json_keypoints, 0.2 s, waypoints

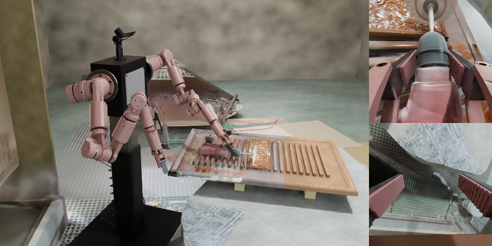R 387 -441 1043, 30 2 -95, 61 -77 18, 81. L 602 26 956, 68 -30 -67, -9 -94 33, 45. Camera 924 -1683 1754, -31 88 -34, 94 34 0
{"right": {"points": [351.1, -443.4, 1157.2, 355.5, -402.4, 1033.6, 417.8, -480.3, 1051.6]}, "left": {"points": [520.5, 62.1, 1036.3, 598.7, -4.5, 966.5, 604.7, 56.3, 945.2]}}

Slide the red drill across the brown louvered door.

{"right": {"points": [350.9, -443.3, 1157.2, 355.5, -402.4, 1033.6, 417.8, -480.3, 1051.7]}, "left": {"points": [520.5, 53.8, 1037.7, 600.9, 7.8, 960.7, 602.7, 26.5, 954.0]}}
